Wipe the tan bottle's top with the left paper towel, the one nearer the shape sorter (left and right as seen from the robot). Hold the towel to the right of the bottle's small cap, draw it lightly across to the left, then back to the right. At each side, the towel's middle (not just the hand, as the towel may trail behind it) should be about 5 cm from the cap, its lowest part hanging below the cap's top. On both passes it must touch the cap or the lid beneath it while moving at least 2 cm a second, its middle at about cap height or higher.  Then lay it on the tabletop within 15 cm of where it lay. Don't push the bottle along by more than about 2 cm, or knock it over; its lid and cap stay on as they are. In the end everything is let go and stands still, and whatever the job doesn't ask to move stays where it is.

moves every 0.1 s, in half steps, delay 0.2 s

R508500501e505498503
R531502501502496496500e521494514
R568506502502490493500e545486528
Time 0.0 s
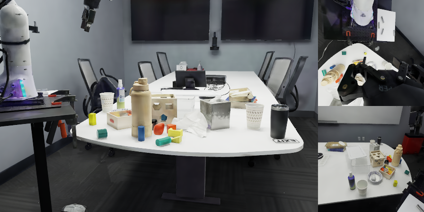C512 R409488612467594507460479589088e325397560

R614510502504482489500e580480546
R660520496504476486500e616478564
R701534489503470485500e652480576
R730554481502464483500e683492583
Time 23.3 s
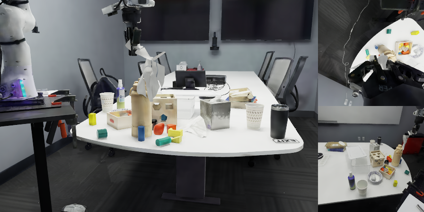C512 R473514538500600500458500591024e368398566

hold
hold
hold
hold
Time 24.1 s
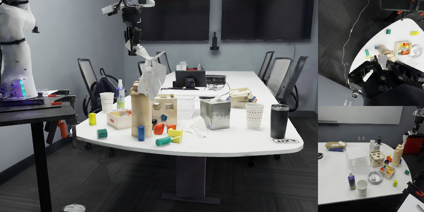C512 R473514538499600501458499591024e368398566

hold
hold
hold
hold
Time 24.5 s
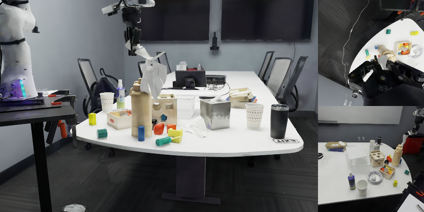C512 R473514538499600501458499591024e368398566

hold
hold
hold
hold
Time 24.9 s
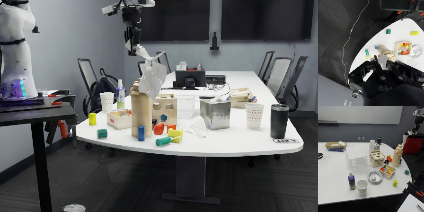C512 R473514538499600501458499591023e368398566

hold
hold
hold
hold
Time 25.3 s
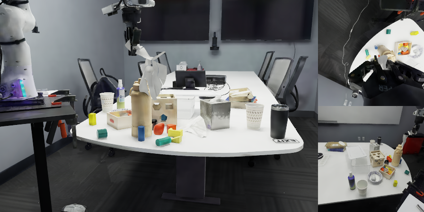C512 R473514538499600501458499591023e368398566

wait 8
R519502518500494500490
R540504535500488500490
R562506550500480500490
R579512558500476500490
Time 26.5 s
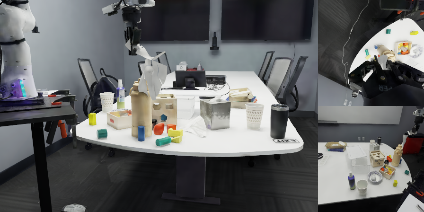C512 R474513539500600501457499590023e369398566

R588518560500474500490
R569520539501480502490
R571520538500480503490
R572518540500478503490
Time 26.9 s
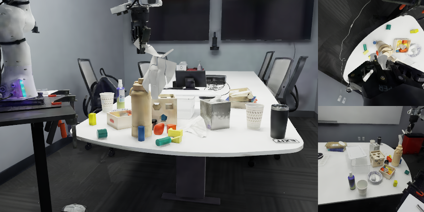C512 R482513548501600500449500586023e373400568

R582516550501474502490
R569516539501478502490
R572518543501478502490
R576520545501476502490
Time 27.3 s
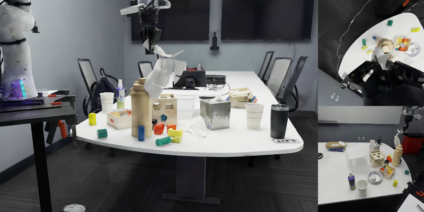C512 R491513555501600500441500581023e380403569

R585520553501474502490
R572518543501478502490
R575520543501478502490
R579520545501476502490
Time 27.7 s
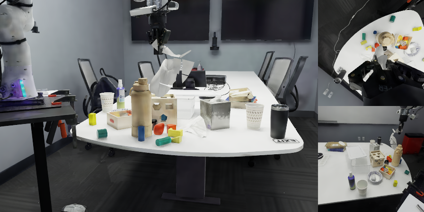C512 R500514563501600500434500575023e387406571

R587520551501474502490
R573520541501478502490
R574524546498476501490
R577528549498472501490
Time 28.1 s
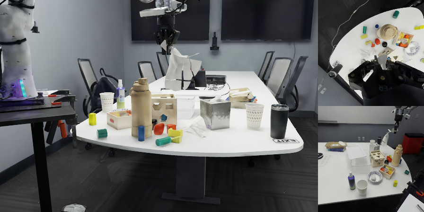C512 R509514570500600501427500568023e394411572

R585528556498468501490
R571526541498474501490
R566538542498478501490
R562550546497478500490
